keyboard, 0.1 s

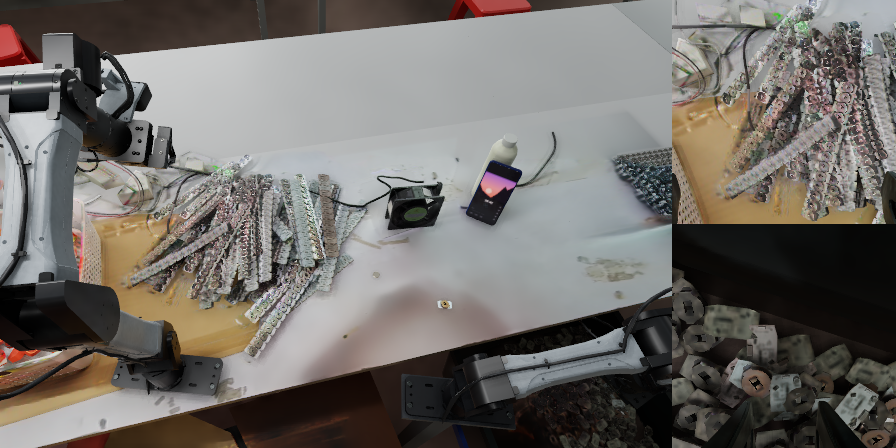R 722 1044 258, 25 96 16, 52 0 -85, 32. L -319 519 501, 4 87 49, 100 0 -9, 98. Camera 842, 2 82 57, 100 -3 0

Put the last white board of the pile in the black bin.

R> a1 f1
